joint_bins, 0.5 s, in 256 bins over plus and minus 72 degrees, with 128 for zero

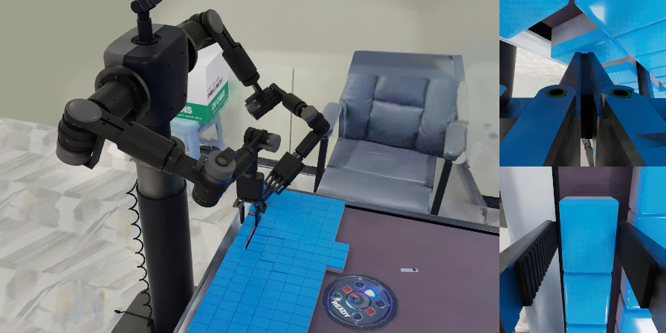R joints -23 94 3 -78 67 89 -11, 347 -36 24, 0 0 -100, 100 4 0, 43. L joints -119 -79 140 -85 -80 84 -103, 354 56 45, -45 -65 -61, 82 -57 1, 0. Camera 872 -1473 1293, -28 78 -56, 94 34 0

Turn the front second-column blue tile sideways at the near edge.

131 132 131 131 130 132 128 144 129 134 126 123 125 130 128 0
